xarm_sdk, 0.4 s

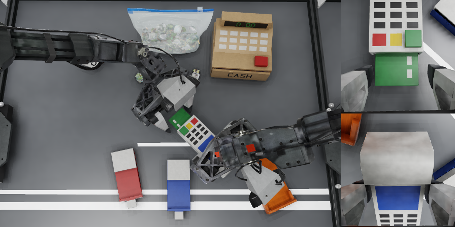R -22 -110 53, 14 14 -98, -70 72 0, 55. L 57 -26 46, -43 -40 -81, -71 71 2, 62. Camera -158 -16 826, 28 1 -96, 0 -100 -1
right.set_servo_cartesian([-22.4, -109.9, 53.4, -180.0, 11.6, -135.7])
right.set_gripper_position(721)
left.set_servo_cartesian([57.2, -26.0, 45.5, 178.7, -36.0, -134.3])
left.set_gripper_position(807)

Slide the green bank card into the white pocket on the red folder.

right.set_servo_cartesian([-22.8, -110.0, 53.1, -179.8, 11.6, -135.7])
right.set_gripper_position(188)
left.set_servo_cartesian([60.1, -29.0, 49.1, 179.4, -36.4, -134.7])
left.set_gripper_position(268)
